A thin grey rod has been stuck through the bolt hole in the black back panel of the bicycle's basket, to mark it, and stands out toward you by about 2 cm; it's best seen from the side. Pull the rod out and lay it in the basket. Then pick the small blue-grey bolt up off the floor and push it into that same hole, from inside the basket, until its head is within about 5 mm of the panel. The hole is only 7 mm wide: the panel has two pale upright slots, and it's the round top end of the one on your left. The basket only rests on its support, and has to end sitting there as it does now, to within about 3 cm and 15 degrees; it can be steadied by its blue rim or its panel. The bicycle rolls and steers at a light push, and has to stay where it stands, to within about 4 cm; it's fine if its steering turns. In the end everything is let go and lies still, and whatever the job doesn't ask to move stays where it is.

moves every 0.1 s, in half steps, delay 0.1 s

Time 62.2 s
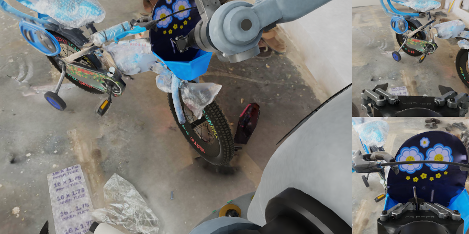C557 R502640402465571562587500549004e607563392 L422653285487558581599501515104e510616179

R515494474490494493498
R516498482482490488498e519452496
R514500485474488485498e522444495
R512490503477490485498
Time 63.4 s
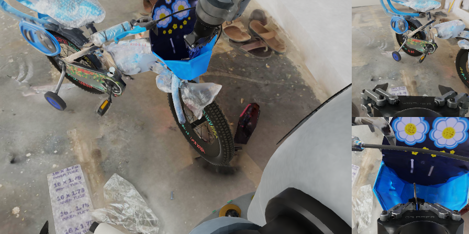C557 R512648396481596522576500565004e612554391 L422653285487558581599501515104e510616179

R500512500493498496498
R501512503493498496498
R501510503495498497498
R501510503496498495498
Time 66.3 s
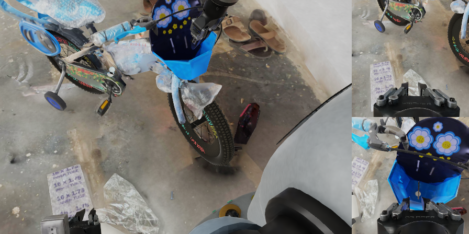C557 R514630388477595520567501574025e619543388 L448683300492579561599502510021e503613179

R507490459503492502500e507476493 L534528525494504498500
R509496446502490501500e503474492 L537542524488504500500e365430491
R512496434502488501500 L553556521484506499500
R510498456502492501500 L538542508488506500500
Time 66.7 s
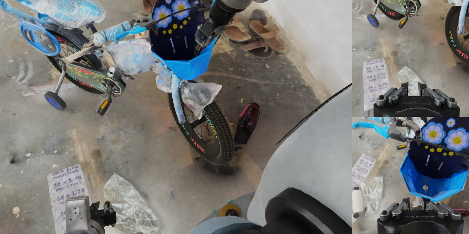C557 R515627379474594520562501578025e620540386 L455690306493582557600502509021e487608180

R507514459499492497500 L539538514489504498500e414476530
R502526456499492497500 L536546521487502498500e391476550
R503536445498490496500 L547552526485506497500
R506526461498492496500 L531534518491504499500
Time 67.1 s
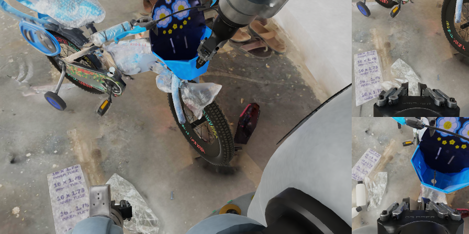C557 R516630370473595518558500581025e618539387 L463699309496587550600501507021e468603186

R501534472496494495500 L528534519493504500500
R498550475495496492500e464510508 L536546521488504500500e435508570
R498564470494496491500e456516509 L543552526486504500500e428512589
R499540483496496495500 L523530520492504502500
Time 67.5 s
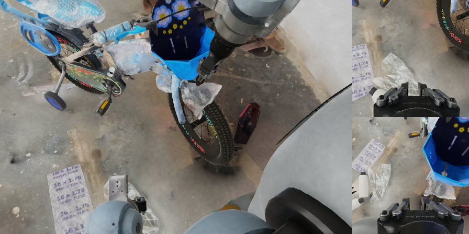C557 R516638364476596515554501584025e613541388 L471707313497590543600500506021e457606198

R503516495 L529532521493504500500
L534544525488502500500
L547552531487504498500e462528595
L523532523493504500500
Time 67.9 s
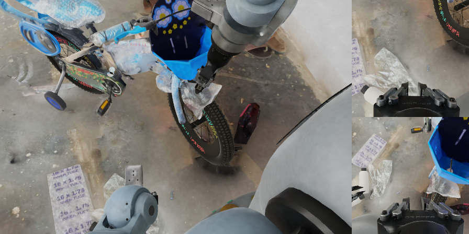C557 R516641362478597513553501585025e611543389 L478715317499593536600500504021e450610211

L522534521493504500500
L529548521488502500500
L544556528487502498500e488530595
L520536520490502501500e485510571
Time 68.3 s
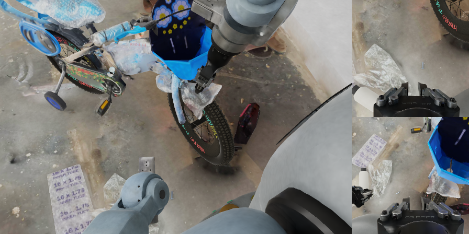C557 R516641362478597513553501585025e611543389 L485724321500596529600499502021e447615225

L513538520494504501500
L515554522493502500500
L530566520489502498500
L515542514493500500500e503514554
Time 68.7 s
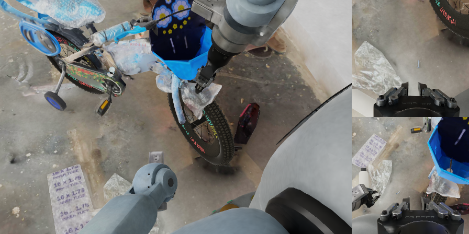C557 R516641362478597513553501585025e611543389 L490733325502597523600498501021e448620237

L508544513e499506549
L505558518
L515572517
L506548509
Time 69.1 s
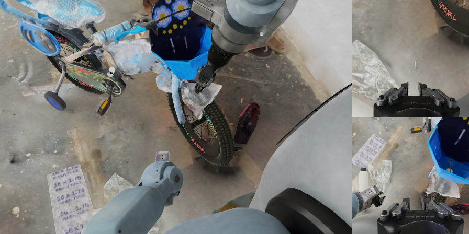C557 R516641362478597513553501585025e611543389 L493744328502598522600498500021e450624247

L503550507e506506542
L505564510e511508553
L503572514
L495548508
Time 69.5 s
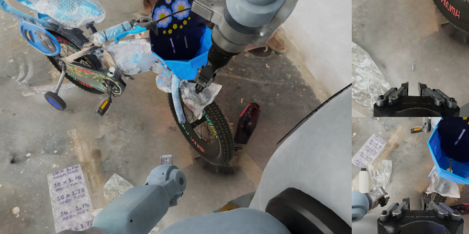C557 R516641362478597513553501585025e611543389 L496755331502598522600498500021e453627255

L496550507
L502562511e529518540
L508570510e535522545
L496550507
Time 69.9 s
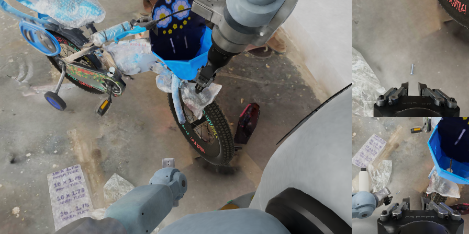C557 R516641362478597513553501585025e611543389 L497766333502598522600498501021e459631261

L490540508
L497538505
L502536504
L502532501
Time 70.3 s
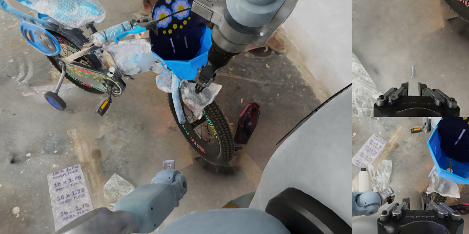C557 R516641362478597513553501585025e611543389 L497774335502598522600498501021e464634266

L499526502
L500520500
L501516498
L501514498
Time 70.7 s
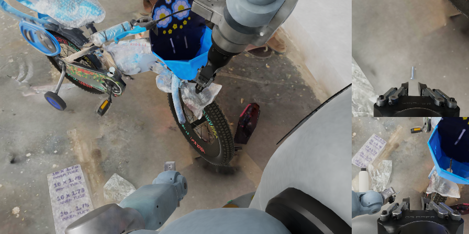C557 R516641362478597513553501585025e611543389 L497778336501598521600499501021e467636269

L503514499e508500517
L502514501e508500517
L499512504
L497506505
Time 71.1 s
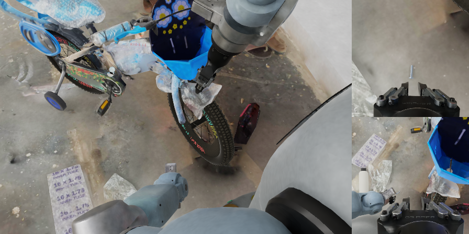C557 R516641362478597513553501585025e611543389 L498781336502598521600498501021e469637271

L497504501
hold
hold
hold
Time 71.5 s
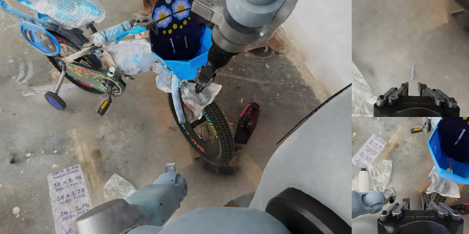C557 R516641362478597513553501585025e611543389 L497782336501598521600499501021e470637272

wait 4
L500512512500502500493
L500524522500506500493
L496528524501506503495
L489526521
L490520512499502502500
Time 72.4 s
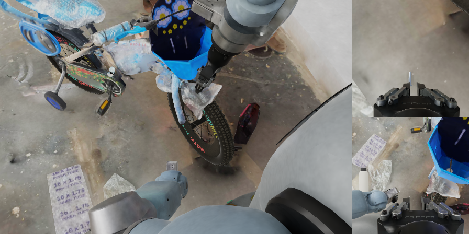C557 R516641362478597513553501585025e611543389 L499786340502598522600498497015e475639276

L491518506
L491516503
L494514501
L498514499
